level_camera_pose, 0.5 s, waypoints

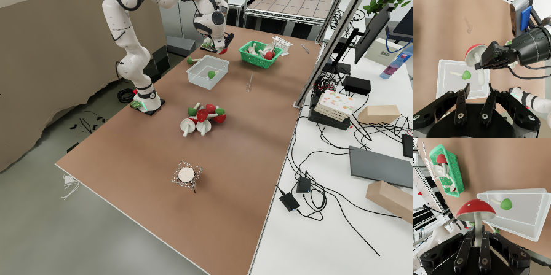R 63 574 1270, 4 72 70, -58 58 -57, 18. L 23 525 1313, -2 91 -41, -44 -38 -81, 52. Camera 874, -2 80 59, 100 2 0
R516644567504572570442558443018 L506631578498591459456462419052

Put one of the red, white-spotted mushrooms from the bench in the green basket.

R516644567503572570442558443000 L506641573498591459455462419012
